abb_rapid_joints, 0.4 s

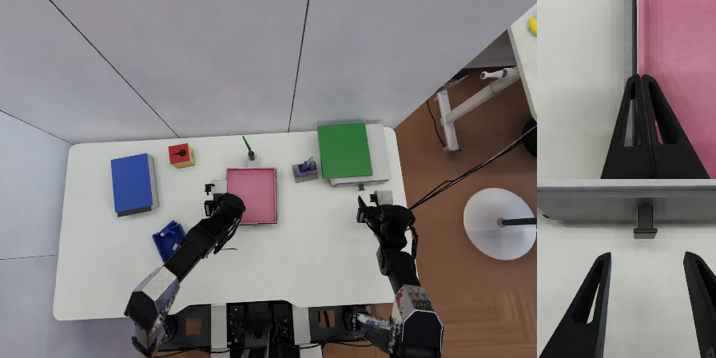R joints -10 97 -46 -9 9 -6, 388 -370 81, 74 1 -67, 1 -100 0, 46. L joints -39 123 -98 30 25 -29, 422 79 81, 64 -1 -77, -3 -100 -1, 3. Camera 286 -58 960, 20 0 -98, -5 -100 -1
T_ROB_R: MoveAbsJ [-9.6,96.6,-46.0,-9.5,9.3,-5.6], vmax, fine, tool0;
T_ROB_R: g_MoveTo 45.7;
T_ROB_L: MoveAbsJ [-38.9,122.6,-98.3,30.1,24.7,-29.1], vmax, fine, tool0;
T_ROB_L: g_MoveTo 2.9;

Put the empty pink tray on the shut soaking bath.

T_ROB_R: g_MoveTo 45.0;
T_ROB_L: MoveAbsJ [-37.4,121.3,-96.5,29.0,23.9,-27.8], vmax, fine, tool0;
T_ROB_L: g_MoveTo 0.0;
